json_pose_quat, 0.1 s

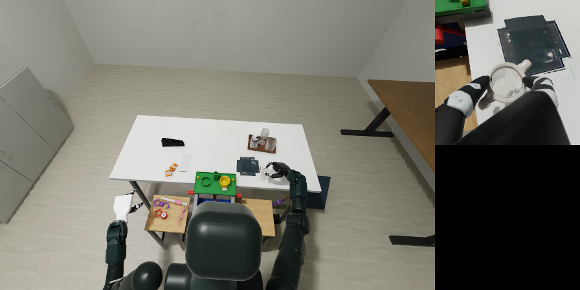R 622 -263 99, 14 63 -76, 98 -17 3, 37, tips 9 68 189, 25 124 187, 7 87 132, -14 98 127, -34 112 121. L 365 448 110, 70 -28 -65, 69 49 53, 69, tips 8 84 192, -3 154 195, 15 94 146, 37 102 140, 57 114 132. Camera -41 1 1134, 62 4 -78, 10 -99 2
{"right": {"position": [0.622, -0.263, 0.099], "rotation": [0.210, -0.714, -0.609, -0.275], "gripper": 0.037, "thumb": [0.009, 0.068, 0.189], "index": [0.025, 0.124, 0.187], "middle": [0.007, 0.087, 0.132], "ring": [-0.014, 0.098, 0.127], "little": [-0.034, 0.112, 0.121]}, "left": {"position": [0.365, 0.448, 0.110], "rotation": [0.410, 0.498, 0.760, 0.081], "gripper": 0.069, "thumb": [0.008, 0.084, 0.192], "index": [-0.003, 0.154, 0.195], "middle": [0.015, 0.094, 0.146], "ring": [0.037, 0.102, 0.140], "little": [0.057, 0.114, 0.132]}}

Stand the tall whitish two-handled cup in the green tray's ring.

{"right": {"position": [0.621, -0.262, 0.098], "rotation": [0.209, -0.715, -0.609, -0.273], "gripper": 0.015}, "left": {"gripper": 0.074, "thumb": [0.008, 0.085, 0.191], "index": [-0.003, 0.153, 0.195]}}
